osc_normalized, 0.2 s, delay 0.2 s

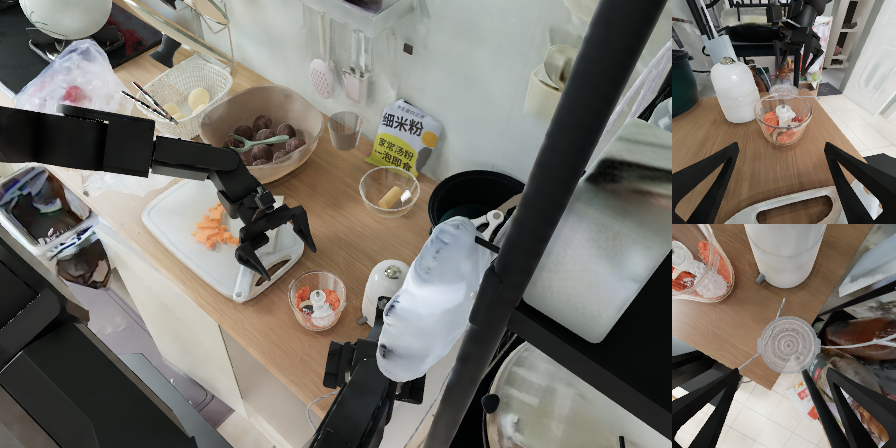R 340 -414 83, 28 18 -94, 52 -85 -1, 99. L 413 -153 72, -17 -95 -26, -98 18 0, 99. Camera 13 -628 940, 47 42 -78, 67 -74 0

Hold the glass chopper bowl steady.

[-0.011, -0.007, -0.008, 0.000, 0.000, 0.000, -0.99, 0.003, 0.004, -0.003, 0.000, 0.000, 0.000, -1.00]
